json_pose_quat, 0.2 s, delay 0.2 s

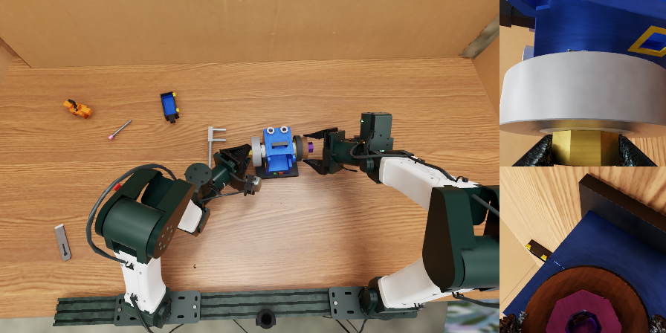R 382 -131 94, 40 72 -56, -80 -2 -60, 60. L 378 34 87, 72 -67 -17, -26 -4 -96, 29. Camera 62 39 785, 37 -2 -93, -3 -100 1
{"right": {"position": [0.382, -0.131, 0.094], "rotation": [0.463, -0.711, 0.526, 0.059], "gripper": 0.060}, "left": {"position": [0.378, 0.034, 0.087], "rotation": [0.194, -0.376, 0.665, -0.616], "gripper": 0.029}}

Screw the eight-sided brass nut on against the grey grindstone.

{"right": {"position": [0.385, -0.126, 0.095], "rotation": [0.372, -0.701, 0.586, 0.165], "gripper": 0.058}, "left": {"rotation": [0.193, -0.377, 0.664, -0.616], "gripper": 0.000}}
